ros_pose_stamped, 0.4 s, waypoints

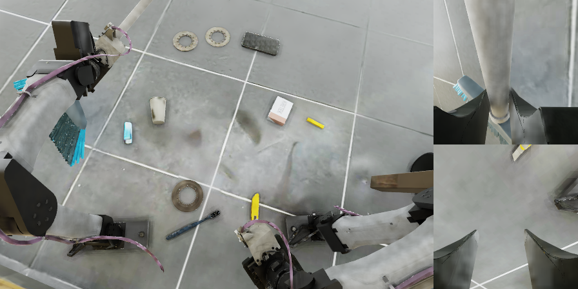R -86 -120 117, 21 14 -97, 55 -84 0, 52. L 436 374 172, 63 32 -70, -39 -66 -65, 20. Camera 30 21 737, 32 -3 -95, -3 -100 2
right_pose: {position: {x: -0.0863, y: -0.1201, z: 0.1172}, orientation: {x: -0.951, y: -0.284, z: -0.121, w: 0.037}}
right_gripper: {position: 0.0523}
left_pose: {position: {x: 0.4360, y: 0.3741, z: 0.1719}, orientation: {x: -0.870, y: 0.308, z: -0.266, w: 0.278}}
left_gripper: {position: 0.0202}

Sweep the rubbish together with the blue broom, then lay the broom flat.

right_pose: {position: {x: -0.0863, y: -0.1201, z: 0.1173}, orientation: {x: -0.950, y: -0.284, z: -0.121, w: 0.036}}
right_gripper: {position: 0.0525}
left_pose: {position: {x: 0.4287, y: 0.2987, z: 0.2221}, orientation: {x: -0.854, y: 0.305, z: -0.378, w: 0.187}}
left_gripper: {position: 0.0000}
